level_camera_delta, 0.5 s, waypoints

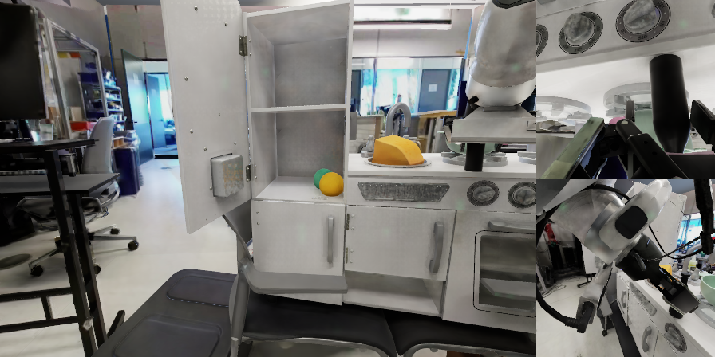R 454 77 566, 41 66 63, -84 2 54, 56. Camera 130, -1 23 97, 100 4 0

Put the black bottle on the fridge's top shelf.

R500506511501500501444
